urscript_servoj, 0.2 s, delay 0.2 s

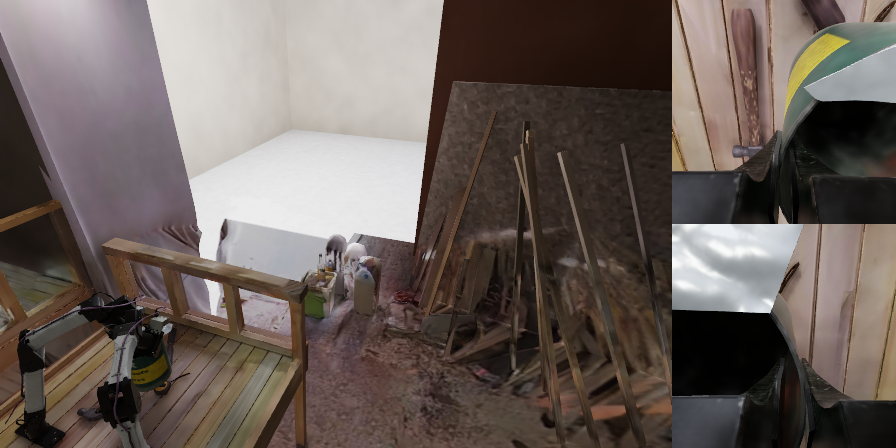R joints 39 98 108 -70 21 31, 321 -71 242, 58 2 -81, 5 -100 1, 12. L joints -34 106 120 -84 -14 -32, 319 89 248, 41 1 -91, 1 -100 -1, 6. Camera -380 -1108 1363, 84 30 -45, 34 -94 0
servoj([0.6887, 1.7104, 1.8842, -1.2257, 0.3627, 0.5401]) # right
rq_move(220) # right
servoj([-0.5975, 1.8488, 2.0964, -1.4693, -0.2454, -0.5645]) # left
rq_move(238) # left

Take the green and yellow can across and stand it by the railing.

servoj([0.6905, 1.7088, 1.8996, -1.2360, 0.3503, 0.5052]) # right
rq_move(255) # right
servoj([-0.5898, 1.8415, 2.0982, -1.4658, -0.2387, -0.5409]) # left
rq_move(139) # left
